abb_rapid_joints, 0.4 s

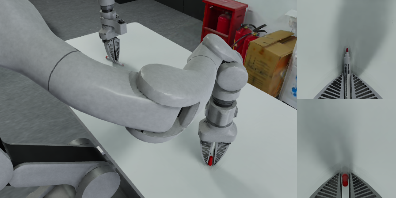R joints -17 -63 -66 -100 15 -72 57, 480 -348 20, 3 4 -100, 77 -64 -1, 15. L joints -2 51 92 -61 -11 20 -68, 569 384 16, 1 -9 -100, -97 -22 1, 11. Camera -31 -735 707, 47 65 -59, 81 -58 0
T_ROB_R: MoveAbsJ [-17.3,-63.2,-66.1,-100.5,14.9,-71.9,57.3], vmax, fine, tool0;
T_ROB_R: g_MoveTo 14.9;
T_ROB_L: MoveAbsJ [-2.5,51.2,91.7,-61.0,-10.6,19.9,-68.1], vmax, fine, tool0;
T_ROB_L: g_MoveTo 10.6;

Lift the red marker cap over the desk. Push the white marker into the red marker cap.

T_ROB_R: MoveAbsJ [-15.7,-66.7,-64.2,-106.6,16.6,-70.8,59.9], vmax, fine, tool0;
T_ROB_R: g_MoveTo 0.0;
T_ROB_L: MoveAbsJ [-4.7,56.6,90.4,-71.6,-12.4,24.0,-69.1], vmax, fine, tool0;
T_ROB_L: g_MoveTo 0.0;
